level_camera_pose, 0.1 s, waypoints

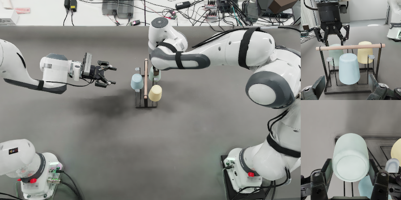R 47 879 575, -1 100 0, 3 0 -100, 58. L -169 843 508, 95 31 2, 2 0 -100, 79. Camera 1029, 2 92 40, 100 -2 0
R512720394499600500503500400058 L458711377595531502502500400079

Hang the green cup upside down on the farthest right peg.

R513720393500600500502500400071
